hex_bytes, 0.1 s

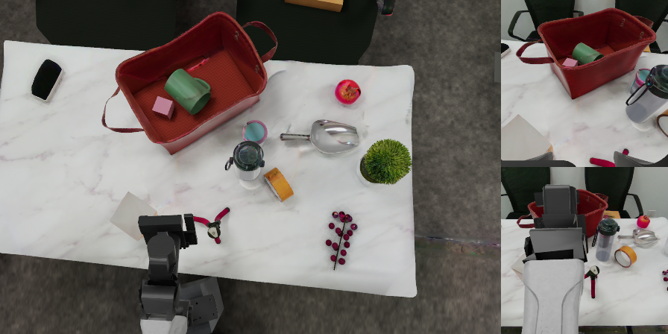R -190 1299 88, -3 55 83, 100 -2 4, 73. Camera 1534, 0 99 17, 100 0 0

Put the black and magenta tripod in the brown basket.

77F8747BB7AA83883201D
